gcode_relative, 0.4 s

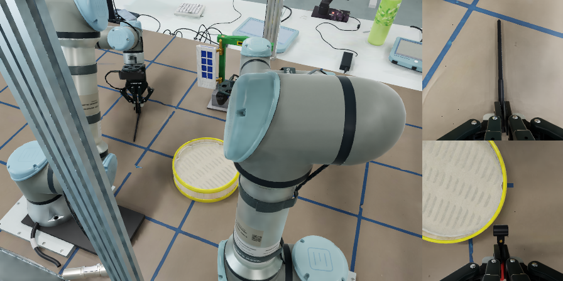R 382 -95 136, -1 1 -100, 100 -2 -1, 6. L 468 358 19, -44 -19 -87, -39 92 0, 7. Camera -367 -279 928, 63 26 -73, 37 -93 0

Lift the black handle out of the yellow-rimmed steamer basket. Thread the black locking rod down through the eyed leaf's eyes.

T1 G91 G1 X40.0 Y-12.9 Z-64.7 A-0.6 B-0.2 C-9.8 S0.0
T2 G91 G1 X0.0 Y0.0 Z0.0 A0.0 B0.0 C0.0 S0.3
